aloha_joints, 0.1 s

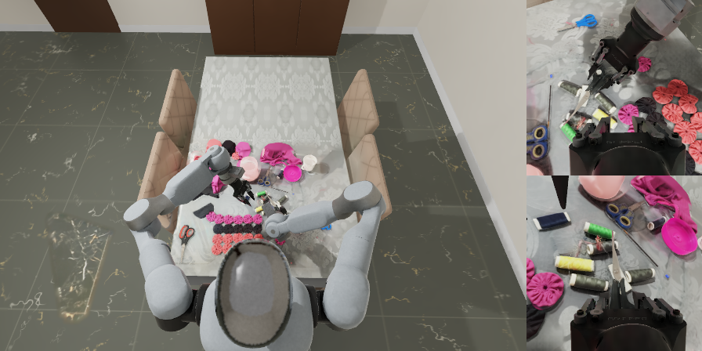R joints 18 69 -99 107 116 -9 66, 484 -77 29, 60 -6 -80, 41 -84 37, 35. L joints 3 -54 40 -77 -9 14 83, 477 47 127, -21 -45 -87, -91 42 0, 33. Camera -81 -20 1306, 51 1 -86, 2 -100 0
[0.056, -0.947, 0.700, -1.345, -0.161, 0.239, 1.440, 0.33, 0.313, 1.197, -1.722, 1.861, 2.023, -0.151, 1.145, 0.35]

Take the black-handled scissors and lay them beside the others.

[0.056, -0.947, 0.700, -1.345, -0.161, 0.239, 1.440, 0.33, 0.307, 1.204, -1.726, 1.848, 2.022, -0.154, 1.144, 0.00]
